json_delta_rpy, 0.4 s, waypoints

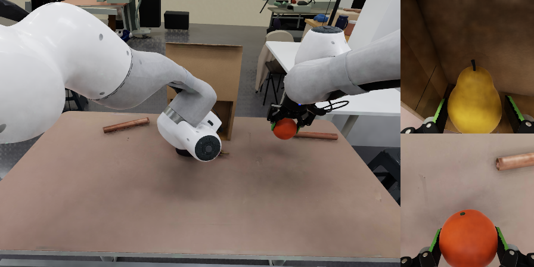R 552 -275 105, 17 -3 -98, -17 -99 0, 76. L 636 65 37, 87 19 -45, 22 -98 0, 85. Camera -64 33 559, 78 -2 -62, 1 -100 4

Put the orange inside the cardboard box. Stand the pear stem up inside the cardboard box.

{"right": {"position": {"x": -1.2, "y": 11.2, "z": 1.0}, "rotation": {"roll": -0.1, "pitch": -1.3, "yaw": 0.0}, "grip": 0.41}, "left": {"position": {"x": -51.5, "y": -8.8, "z": 37.2}, "rotation": {"roll": 0.2, "pitch": -0.2, "yaw": 0.1}, "grip": 0.93}}
